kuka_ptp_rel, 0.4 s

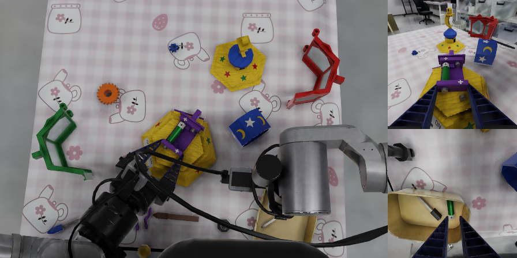R joints -75 -59 81 -131 -70 81 -84, 239 -158 66, -2 0 -100, 100 -8 -2, 21. L joints -34 60 -95 -121 -68 55 -23, 312 68 64, 78 -56 -28, -59 -81 0, 52. Camera 162 15 968, 21 1 -98, 3 -100 0

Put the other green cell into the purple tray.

R: PTP_REL {A1 0.58, A2 -0.70, A3 0.66, A4 -1.10, A5 1.67, A6 -0.56, A7 -0.68}
R: GRIP(22.6)
L: GRIP(11.6)
